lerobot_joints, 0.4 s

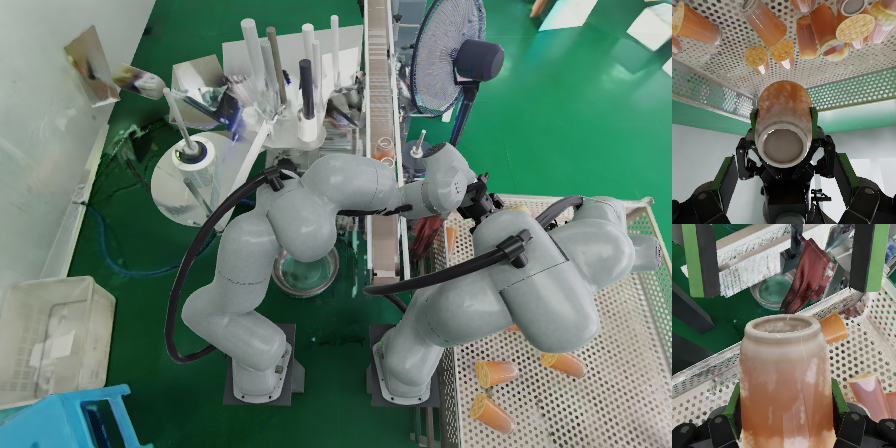R joints -119 5 51 -134 28 109 -142, 256 -539 170, 32 55 -77, 86 -50 0, 72. L joints -29 33 -35 -97 -45 142 -83, 287 -489 232, -39 -66 -64, 86 -51 0, 87. Camera -162 -27 1178, 45 1 -89, 1 -100 -1
{"right_j1.pos": -119.0, "right_j2.pos": 4.8, "right_j3.pos": 51.5, "right_j4.pos": -133.9, "right_j5.pos": 28.3, "right_j6.pos": 109.0, "right_j7.pos": -142.4, "right_grip.pos": 82, "left_j1.pos": -29.0, "left_j2.pos": 33.5, "left_j3.pos": -35.4, "left_j4.pos": -97.5, "left_j5.pos": -44.8, "left_j6.pos": 141.9, "left_j7.pos": -82.5, "left_grip.pos": 100}

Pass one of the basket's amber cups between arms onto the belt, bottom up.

{"right_j1.pos": -118.9, "right_j2.pos": 5.5, "right_j3.pos": 51.6, "right_j4.pos": -133.7, "right_j5.pos": 28.2, "right_j6.pos": 109.4, "right_j7.pos": -142.1, "right_grip.pos": 45, "left_j1.pos": -29.0, "left_j2.pos": 37.0, "left_j3.pos": -37.9, "left_j4.pos": -97.6, "left_j5.pos": -47.8, "left_j6.pos": 146.4, "left_j7.pos": -78.7, "left_grip.pos": 100}
